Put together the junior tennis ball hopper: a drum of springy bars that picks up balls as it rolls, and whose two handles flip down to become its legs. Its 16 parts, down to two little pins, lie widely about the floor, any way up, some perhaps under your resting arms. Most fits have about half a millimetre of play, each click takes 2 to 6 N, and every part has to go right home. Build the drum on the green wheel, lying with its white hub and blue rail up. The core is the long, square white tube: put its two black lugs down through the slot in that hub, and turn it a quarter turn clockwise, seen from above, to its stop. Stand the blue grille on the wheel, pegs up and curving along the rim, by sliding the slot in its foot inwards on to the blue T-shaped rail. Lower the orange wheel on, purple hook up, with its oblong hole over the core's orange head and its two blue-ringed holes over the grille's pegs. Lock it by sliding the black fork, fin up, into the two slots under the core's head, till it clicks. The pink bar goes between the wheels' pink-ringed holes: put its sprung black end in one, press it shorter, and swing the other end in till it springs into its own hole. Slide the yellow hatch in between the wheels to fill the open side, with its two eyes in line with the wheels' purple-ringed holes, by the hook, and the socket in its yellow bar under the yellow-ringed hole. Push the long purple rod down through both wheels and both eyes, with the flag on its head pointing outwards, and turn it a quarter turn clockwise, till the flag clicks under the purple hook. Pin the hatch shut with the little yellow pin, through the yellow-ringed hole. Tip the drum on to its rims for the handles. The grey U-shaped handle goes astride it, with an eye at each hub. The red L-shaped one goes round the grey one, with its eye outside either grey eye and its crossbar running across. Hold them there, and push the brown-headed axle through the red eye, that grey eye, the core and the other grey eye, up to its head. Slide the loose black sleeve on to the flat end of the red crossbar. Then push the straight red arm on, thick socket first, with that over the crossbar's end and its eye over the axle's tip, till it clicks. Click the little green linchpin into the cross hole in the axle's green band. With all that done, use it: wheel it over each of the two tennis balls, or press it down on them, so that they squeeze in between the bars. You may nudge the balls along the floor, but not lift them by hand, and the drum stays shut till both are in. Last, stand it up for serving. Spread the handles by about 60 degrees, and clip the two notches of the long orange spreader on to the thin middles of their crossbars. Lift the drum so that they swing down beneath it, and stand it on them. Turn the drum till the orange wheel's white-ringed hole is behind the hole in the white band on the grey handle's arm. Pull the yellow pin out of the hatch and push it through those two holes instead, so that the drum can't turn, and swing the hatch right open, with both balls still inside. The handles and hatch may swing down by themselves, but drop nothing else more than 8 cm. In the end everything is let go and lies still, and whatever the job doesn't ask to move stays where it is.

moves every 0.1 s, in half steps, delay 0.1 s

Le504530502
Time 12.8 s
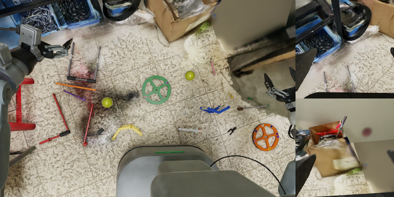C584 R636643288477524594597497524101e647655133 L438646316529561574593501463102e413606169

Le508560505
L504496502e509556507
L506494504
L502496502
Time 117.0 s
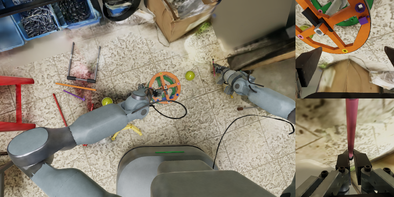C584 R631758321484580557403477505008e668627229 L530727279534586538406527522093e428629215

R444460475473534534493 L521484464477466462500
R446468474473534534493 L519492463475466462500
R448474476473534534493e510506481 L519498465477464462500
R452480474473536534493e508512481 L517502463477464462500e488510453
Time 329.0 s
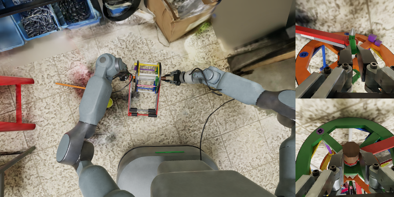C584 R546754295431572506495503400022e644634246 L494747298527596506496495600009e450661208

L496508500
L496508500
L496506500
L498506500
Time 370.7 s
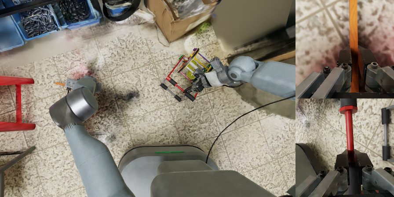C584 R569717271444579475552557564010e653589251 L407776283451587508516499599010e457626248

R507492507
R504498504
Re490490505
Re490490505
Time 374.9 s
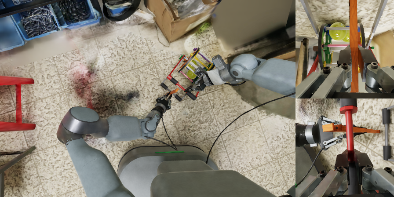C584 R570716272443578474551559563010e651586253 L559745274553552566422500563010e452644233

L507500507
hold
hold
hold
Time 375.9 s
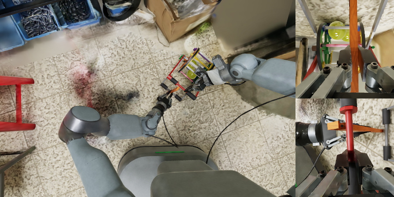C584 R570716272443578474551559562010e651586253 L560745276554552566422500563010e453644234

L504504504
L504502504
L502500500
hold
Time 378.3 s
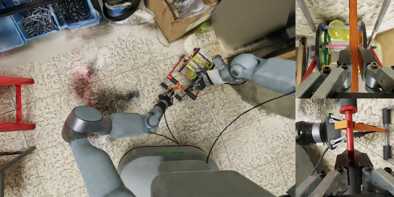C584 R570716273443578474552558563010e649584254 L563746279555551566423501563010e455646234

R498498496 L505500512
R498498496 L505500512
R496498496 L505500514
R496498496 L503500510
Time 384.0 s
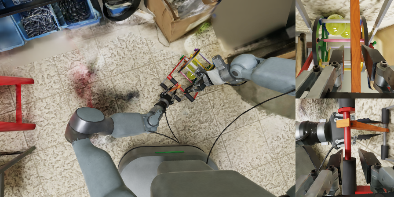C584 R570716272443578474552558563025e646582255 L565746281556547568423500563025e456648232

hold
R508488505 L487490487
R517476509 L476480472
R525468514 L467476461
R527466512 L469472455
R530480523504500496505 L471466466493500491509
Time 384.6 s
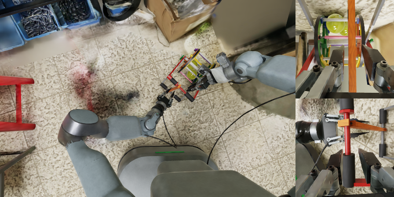C584 R573711274443578474551558563025e647578254 L560742276556547569422500563025e450645230

R536496531511500491505e492474497 L474460474485498483509e443472465
R552522556522502480500e484474503 L476448496476494470506e435466457
R560542575530502470500 L481440509465492457500
R562538581533500469500 L482434519465492455500
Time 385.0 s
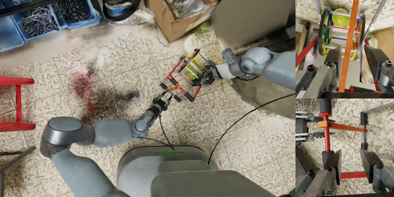C584 R584714286455588488559540570029e645573253 L554733272564546561424529558034e438638223

R560530583534500471500 L480434524467492457500
R559516589534502471500 L482436521467492457500e456474452
R561508585532502471500 L480436520467492457500e462480449
R545504570526500480500 L479440516465492455500
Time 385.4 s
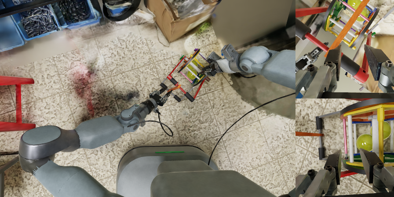C584 R595718302473596509565511575029e643571254 L551721275574540555434562544034e430631216

R532508549519500485500 L478442518465492457500
R518516528509500493500 L476446518465492459500
R501522508 L479444516465492457500
R498520504 L477446516465492457500
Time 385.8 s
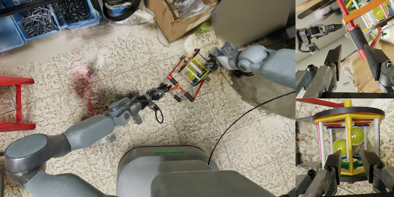C584 R600720311481596520566497575029e640571256 L548708279582527550459589519034e425628210

R496516504 L477446516465494457500
R496508504 L477446516465494457500
R500504502 L477446516463492457500
L485472509480496476500
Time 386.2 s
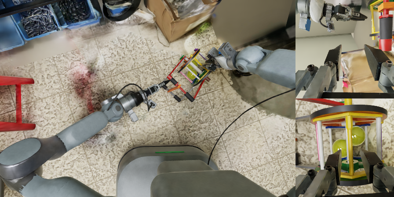C584 R600723312481596519566497575029e639573257 L543694283586510549495599488034e423626207

L496496502
L500504496e499506490
L502502496e499506490
L500502496
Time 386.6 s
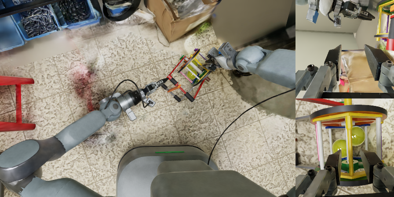C584 R600723312481596519566497575029e639574257 L542693283586509550497599487034e423626206

hold
hold
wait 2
R496518504500500500491
R493532507500500500491
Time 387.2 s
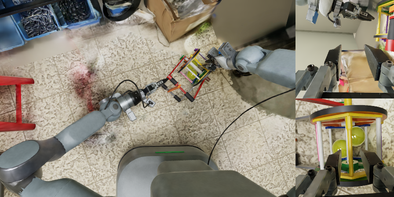C584 R600723312481596520566497575028e639574257 L542693283586509549497599487034e423626206

R494534505500500500493
R496524506
R498518506
R496516504
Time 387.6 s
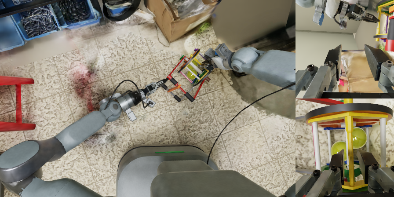C584 R599729313481596520566497575020e638579259 L542693283586509549497599487034e423626206

R496514504
R496514504
R496514504
R496512502
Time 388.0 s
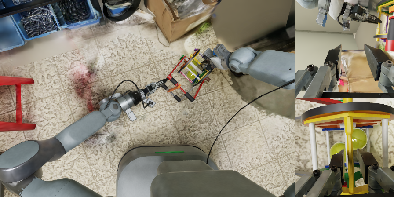C584 R598733314481596520566497575020e637582260 L542693283586509549497599487034e423626206

R498508502500502502480
R498504502500502502480
R498502500500500500490
R500500498500500500493
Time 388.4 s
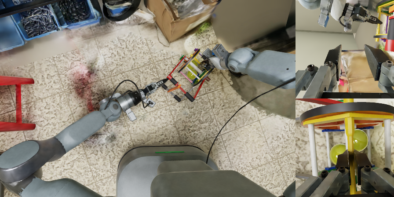C584 R598734314481596520566497575008e636583260 L542693283586509549497599487034e423626206

R500500498500500500493
R500500498500500500493
R500492500
R500482500
R498470496500498500493
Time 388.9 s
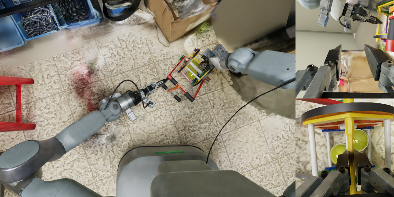C584 R598733314481596520566498575008e636582260 L542693283586509549497599487034e423626206

R496460494500496500493
R489450485502492500493
R488444479502488500493
R486444469500486502493
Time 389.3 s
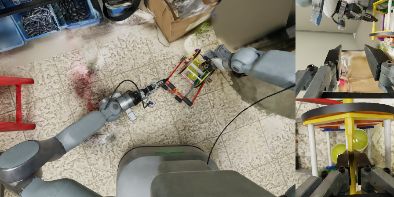C584 R597726310480596519562497578008e638576258 L542693283586509549497599487034e423626206

R485444465500484502493
R481446456500482500493
R478446450500480500493
R476448444500478502493
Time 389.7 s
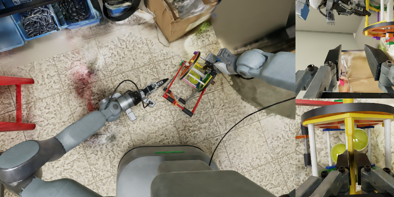C584 R594716302478596516552498585008e639566254 L542693283586509549497599487034e423626206

R479450442500478502493
R479456442500478502493
R479458442500476502493
R480462448498480500493
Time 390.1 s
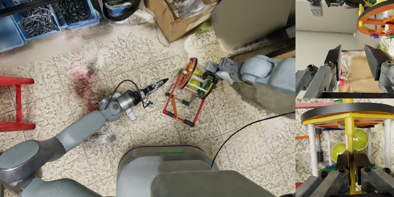C584 R590707290475596512537498593008e640556249 L542693283586509549497599487034e423626206

R483466457500484500493
R488472471500486500493
R490476479500490500493
R495476494
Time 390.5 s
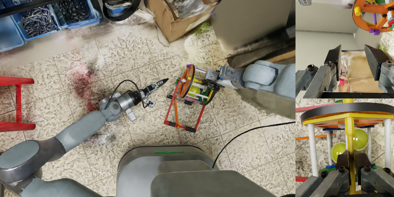C584 R587701281474596507526500596008e640551246 L542693283586509549497599487034e423626206

R498476502
R500478506
R499480508
R500486506
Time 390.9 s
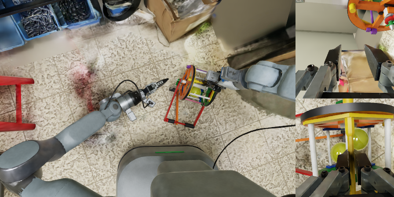C584 R586698280474596507525500597008e640548244 L542693283586509549497599487034e423626206

R497492508
R497494508
R498494504
R498494504
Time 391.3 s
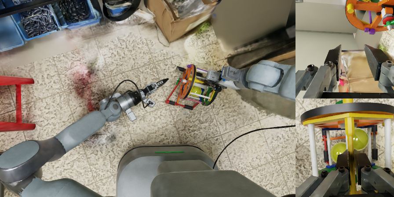C584 R587697280474596507525499597008e640547244 L542693283586509549497599487034e423626206

R498496504
R498496504
R498496504
R498496502
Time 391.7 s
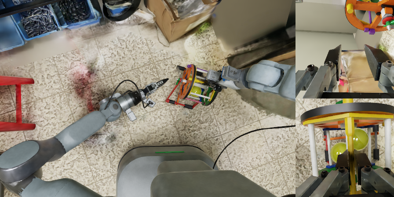C584 R587697280474596508525499597008e640547243 L542693283586509549497599487034e423626206

hold
hold
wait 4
R496508504508500497493
R491514507517500491493
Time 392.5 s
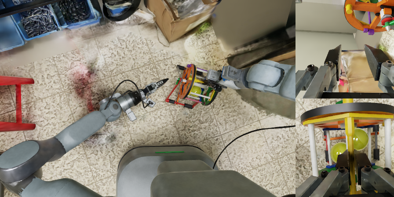C584 R586696281474596509525497597008e640547243 L542693283586509549497599487034e423626206

R494518500521500492493
R496520494521498494493
R500520494521498494493
R500520494521498494493
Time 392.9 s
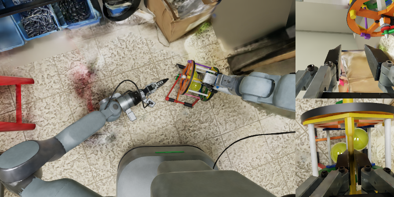C584 R586699284480595525525480595008e639548245 L542693283586509549497599487034e423626206

R501514492512498495493
R501514492510498497493
R502516498514498495493
R502516498512500495493
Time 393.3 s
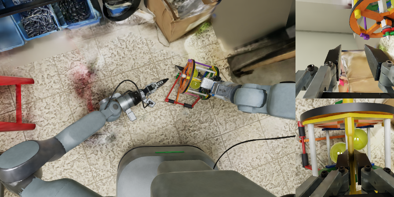C584 R586702284482592536524469592008e638551248 L542693283586509549497599487034e423626206

R500514496510500497493
R498510498508498497493
R498508498504498498493
R498504498
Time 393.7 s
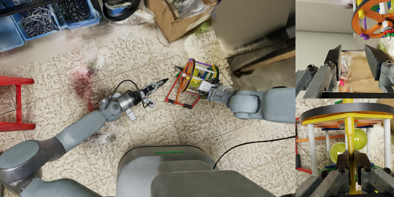C584 R586704283485589542524462589008e636554250 L542693283586509549497599487034e423626206

hold
hold
hold
hold
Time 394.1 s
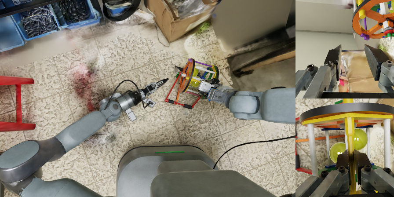C584 R586704283484589543524461589008e636555251 L542693283586509549497599487034e423627206

R500502498504500498493 L528512496
R500502498506500498493 L553522494498500502500
R498504494 L563524489
R500502498502500498493 L537514493
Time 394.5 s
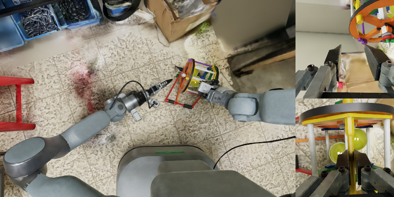C584 R586704283485588545523459588008e636556251 L549696282586510549496599486034e425630208

L531516494
L530516498
L535514495
L524512496
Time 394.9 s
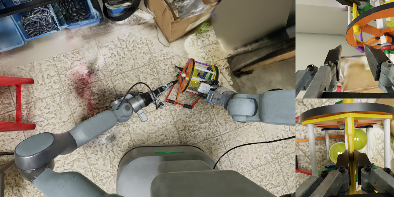C584 R586704283485588545523459588008e635556252 L556698281586510549496599486034e428634210

L518512497
L516510497
L510508499
L510504501
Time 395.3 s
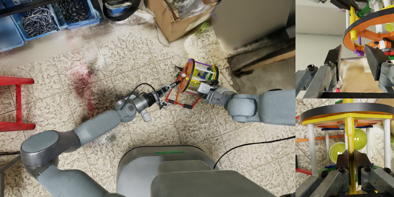C584 R586704283486588545523458588008e635556252 L559700281586510549496599486034e430637212

L512504505
L512502505
L507502507
L507502509
